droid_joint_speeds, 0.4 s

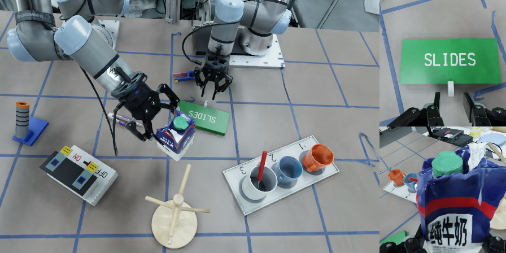R joints 98 -74 115 -166 -52 -26, 572 4 222, 36 67 -65, 77 -61 -20, 76. L joints -107 -88 -147 -18 90 0, 328 136 66, 26 -8 -96, -29 -96 0, 37. Camera 881 -1 772, -51 8 -86, 2 100 8

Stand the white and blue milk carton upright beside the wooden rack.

[0.04, 0.14, -0.07, -0.13, 0.03, -0.10, 0.60, 0.00, 0.00, 0.00, 0.00, 0.00, 0.00, 0.59]
